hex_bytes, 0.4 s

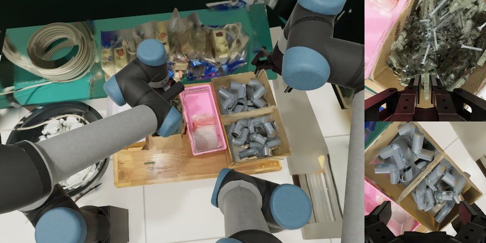R 248 627 370, 0 100 -1, 82 -1 -57, 85. L -87 834 417, 0 100 1, -75 1 -66, 13. Camera 933, -1 93 37, 100 1 0

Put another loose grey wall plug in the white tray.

8008008008008008000037F87EE8188087FA803D9F
